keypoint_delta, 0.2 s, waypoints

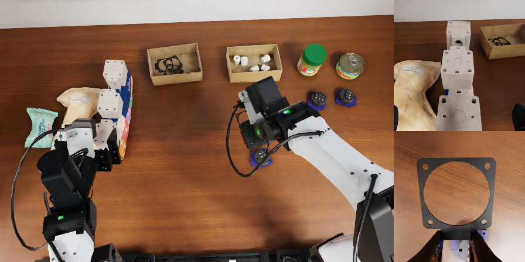R 136 793 306, -14 95 28, 93 2 37, 22. L -247 717 277, 2 42 91, 100 0 -2, 88. Camera 900, -1 93 36, 100 1 0

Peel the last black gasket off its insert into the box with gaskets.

R477493524502495518483495509 L500500500504500500495500500
